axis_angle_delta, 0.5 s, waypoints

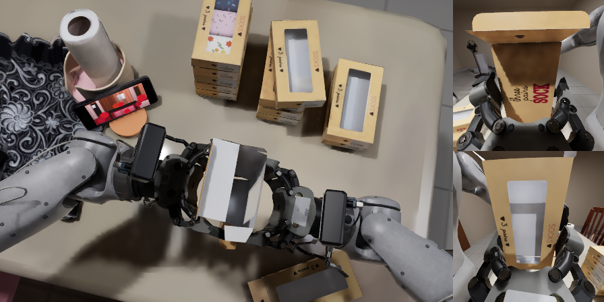R 307 16 310, -4 92 38, 100 4 0, 108. L 307 16 342, 1 -95 30, -100 -1 1, 107. Camera 227 14 884, 24 5 -97, 22 -98 0

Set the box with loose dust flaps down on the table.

right position: 0.0 0.0 0.0; rotation: 0.08 1.00 0.04 0.2; gripper: 10.3
left position: -0.1 -0.1 0.1; rotation: -0.65 -0.56 -0.51 0.5; gripper: 12.0
